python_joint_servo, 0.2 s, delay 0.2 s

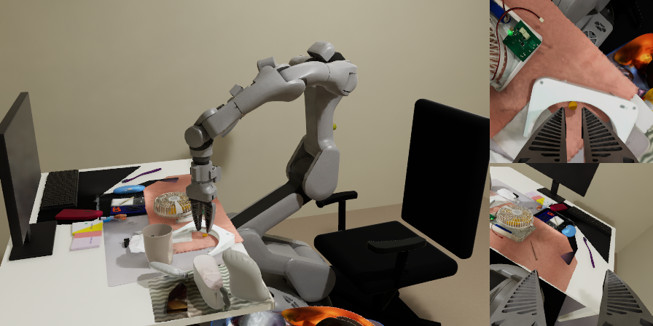R joints -138 -61 66 -168 113 -63 -55, 369 -263 227, 78 2 -63, 31 -88 36, 118. L joints -22 28 152 -56 -23 -36 -51, 582 300 40, 0 0 -100, -66 75 0, 29. Camera 962 1748 820, -32 -88 -34, -94 34 0
right.servo_j([-2.416, -1.057, 1.144, -2.935, 1.979, -1.094, -0.966])
right.gripper.move(0.118)
left.servo_j([-0.382, 0.486, 2.648, -0.972, -0.397, -0.630, -0.889])
left.gripper.move(0.029)

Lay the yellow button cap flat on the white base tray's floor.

left.servo_j([-0.364, 0.479, 2.647, -0.961, -0.393, -0.630, -0.879])
left.gripper.move(0.030)
